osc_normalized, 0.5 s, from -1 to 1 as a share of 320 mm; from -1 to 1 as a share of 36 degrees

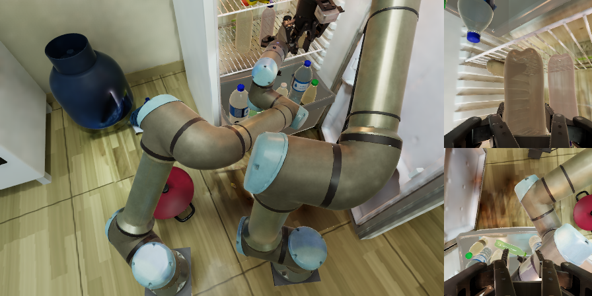R 509 -263 696, 5 1 -100, -18 98 1, 40. L 744 -297 565, 87 -45 -22, 46 89 -1, 55. Camera -127 22 1187, 53 -3 -85, -10 -99 -2

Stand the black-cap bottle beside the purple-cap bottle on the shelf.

[0.000, 0.000, 0.000, 0.000, 0.000, 0.000, 0.08, 0.109, 0.023, -0.032, 0.003, -0.009, 0.187, 0.64]
